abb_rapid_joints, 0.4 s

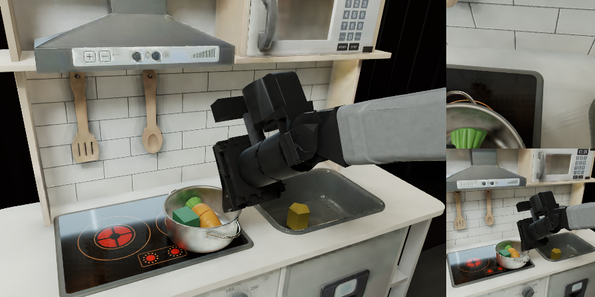R joints 10 86 62 -14 4 2, 408 61 103, 79 7 -61, 9 -100 1, 30. Camera -21 300 421, 82 -40 -41, -42 -90 5
MoveAbsJ [9.9,85.6,61.6,-14.2,4.0,2.5], vmax, fine, tool0;
g_MoveTo 29.8;

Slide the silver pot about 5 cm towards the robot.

MoveAbsJ [10.7,81.9,73.3,-29.8,3.4,2.4], vmax, fine, tool0;
g_MoveTo 29.4;
